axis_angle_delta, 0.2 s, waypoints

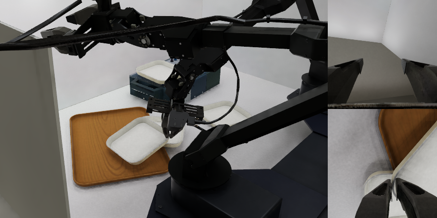R 237 127 75, 26 -1 -96, 72 67 19, 4. L 302 382 413, 96 27 -8, -28 94 -19, 68. Camera -327 742 604, 61 -64 -48, -72 -69 0

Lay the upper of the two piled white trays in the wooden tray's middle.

right position: 2.3 2.8 3.4; rotation: 0.56 -0.24 -0.79 8.9; gripper: 0.0
left position: 0.0 0.0 0.0; rotation: -0.15 -0.96 0.26 0.1
